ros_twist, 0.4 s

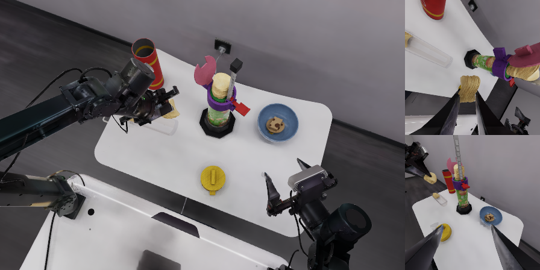R 257 -211 242, 69 64 -34, 68 -73 0, 87. L 305 115 242, 39 -33 -86, 50 -70 50, 26. Camera 75 -68 912, 28 10 -95, 34 -94 0

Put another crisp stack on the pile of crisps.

right_twist: {linear: {x: 0.000, y: 0.000, z: 0.000}, angular: {x: 0.00, y: 0.00, z: 0.00}}
right_gripper: {position: 0.088}
left_twist: {linear: {x: 0.070, y: -0.138, z: 0.135}, angular: {x: -0.39, y: -0.31, z: 0.55}}
left_gripper: {position: 0.024}
